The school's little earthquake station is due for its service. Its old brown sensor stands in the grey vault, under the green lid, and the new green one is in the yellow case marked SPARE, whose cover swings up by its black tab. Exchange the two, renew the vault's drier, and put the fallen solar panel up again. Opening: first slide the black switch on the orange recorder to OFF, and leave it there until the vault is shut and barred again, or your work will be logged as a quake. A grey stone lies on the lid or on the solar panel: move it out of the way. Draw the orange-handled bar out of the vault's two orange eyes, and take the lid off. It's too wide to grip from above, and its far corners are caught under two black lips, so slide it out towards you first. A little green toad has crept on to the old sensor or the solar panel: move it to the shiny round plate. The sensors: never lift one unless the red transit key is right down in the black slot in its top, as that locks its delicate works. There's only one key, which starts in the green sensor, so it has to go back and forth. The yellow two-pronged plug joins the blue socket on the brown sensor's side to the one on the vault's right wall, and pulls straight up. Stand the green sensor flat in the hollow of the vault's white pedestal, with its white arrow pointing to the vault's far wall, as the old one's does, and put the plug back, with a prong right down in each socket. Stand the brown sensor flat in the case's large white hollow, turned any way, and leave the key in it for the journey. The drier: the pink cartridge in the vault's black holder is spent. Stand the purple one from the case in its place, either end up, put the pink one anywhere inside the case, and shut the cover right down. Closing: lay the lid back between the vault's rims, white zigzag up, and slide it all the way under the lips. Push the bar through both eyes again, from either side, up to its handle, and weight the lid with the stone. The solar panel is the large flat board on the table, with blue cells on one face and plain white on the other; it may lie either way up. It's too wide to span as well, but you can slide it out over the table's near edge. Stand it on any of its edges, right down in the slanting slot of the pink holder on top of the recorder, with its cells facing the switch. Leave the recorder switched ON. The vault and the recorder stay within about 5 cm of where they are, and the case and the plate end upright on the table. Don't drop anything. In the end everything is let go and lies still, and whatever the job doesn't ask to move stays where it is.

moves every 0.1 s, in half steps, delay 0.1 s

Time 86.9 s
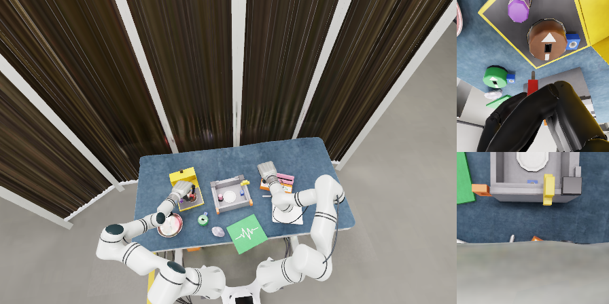C557 R535784394471596494474498597022e584696336 L443796370549586485528500596011e390705297

L524512444
L526512442498502500493
L528512443
L518510462498502500493
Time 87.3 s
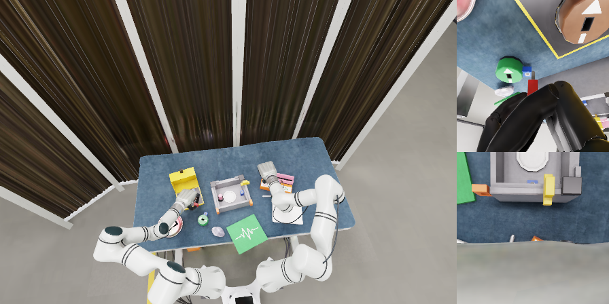C557 R535784394471596494474498597022e584696336 L448798360549586484530500595011e390705296

L515512467
L513512469
L517512468498502498493
L511510475e502506504
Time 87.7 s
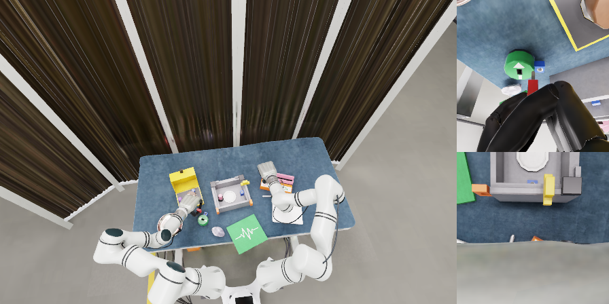C557 R535784394471596494474498597022e584696336 L451799354549586483532501595011e390707295

L510508479e503504506
L510506485
L509506487
L508508485498502500493
